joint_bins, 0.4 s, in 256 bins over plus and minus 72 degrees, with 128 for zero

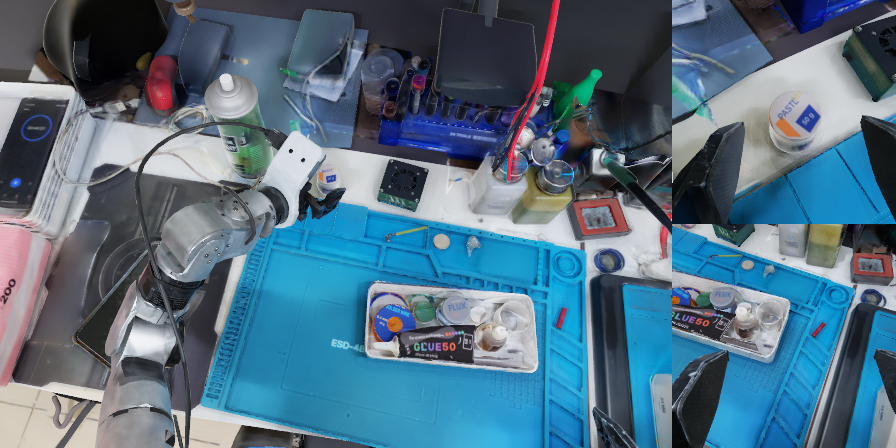R joints 37 -62 -98 -36 65 83 57, 162 -281 176, 75 30 -59, 37 -93 -1, 82. L joints -54 37 -15 -5 -57 71 9, 404 71 53, 71 -42 -57, -50 -87 1, 62. Camera 110 -2 620, 38 7 -92, 17 -98 0

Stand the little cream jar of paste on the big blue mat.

128 128 128 128 128 128 128 255 127 124 116 145 141 111 117 179
